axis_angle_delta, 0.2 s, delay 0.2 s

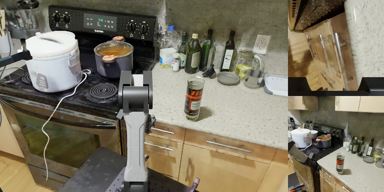R 403 154 433, 53 15 -84, 85 -6 52, 31. Camera -316 -201 1189, 71 40 -58, 49 -87 0

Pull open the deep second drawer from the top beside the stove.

position: 1.1 -0.1 -9.9; rotation: -0.74 -0.29 0.61 12.8; gripper: 3.0
